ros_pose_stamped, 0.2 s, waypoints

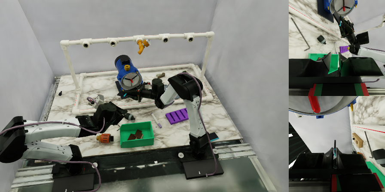R 351 27 165, 39 92 -3, -25 8 -97, 6. L 199 56 171, 86 -37 -36, 6 -63 77, 26. Camera -425 22 886, 71 -9 -70, -12 -99 0
right_pose: {position: {x: 0.3513, y: 0.0269, z: 0.1655}, orientation: {x: -0.678, y: 0.234, z: -0.049, w: 0.695}}
right_gripper: {position: 0.0060}
left_pose: {position: {x: 0.1991, y: 0.0558, z: 0.1707}, orientation: {x: 0.792, y: 0.233, z: 0.434, w: 0.360}}
left_gripper: {position: 0.0263}

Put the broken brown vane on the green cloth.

right_pose: {position: {x: 0.3530, y: 0.0256, z: 0.1713}, orientation: {x: -0.672, y: 0.230, z: -0.056, w: 0.702}}
right_gripper: {position: 0.0000}
left_pose: {position: {x: 0.2223, y: 0.0691, z: 0.1918}, orientation: {x: 0.713, y: 0.366, z: 0.363, w: 0.476}}
left_gripper: {position: 0.0268}
